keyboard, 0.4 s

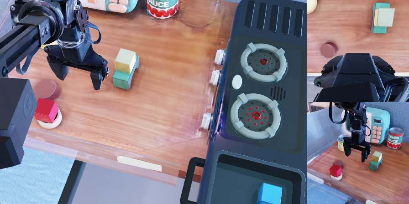R -119 523 342, -1 100 -1, 96 0 -28, 56. Camera 611, 0 87 49, 100 0 0

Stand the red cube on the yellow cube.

> a30 f8 s17 q1
